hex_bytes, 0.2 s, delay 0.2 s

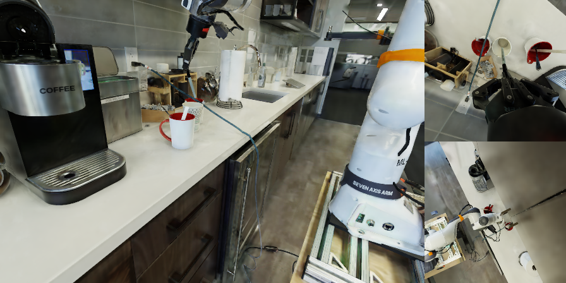R -93 71 856, -30 93 22, -11 19 -98, 9. Camera 342, 3 40 91, 100 -6 0

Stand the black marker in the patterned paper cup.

7FE8087FD8007F77FBFFF
